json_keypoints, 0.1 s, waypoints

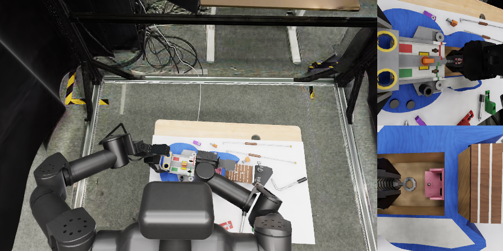R 329 -108 59, -1 0 -100, -99 12 1, 18. L 350 71 124, -7 -60 -79, -99 11 0, 88. Camera 59 -16 1364, 36 -1 -93, 3 -100 2
{"right": {"points": [331.0, -107.8, 179.3, 348.4, -110.4, 59.1, 310.6, -105.9, 59.5]}, "left": {"points": [358.1, 143.4, 219.7, 296.2, 77.1, 124.4, 403.5, 64.9, 124.3]}}

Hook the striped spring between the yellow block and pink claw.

{"right": {"points": [329.6, -109.1, 179.1, 339.1, -109.1, 59.1, 319.3, -106.8, 59.2]}, "left": {"points": [357.5, 141.2, 219.5, 315.7, 72.8, 124.2, 382.1, 64.7, 124.3]}}
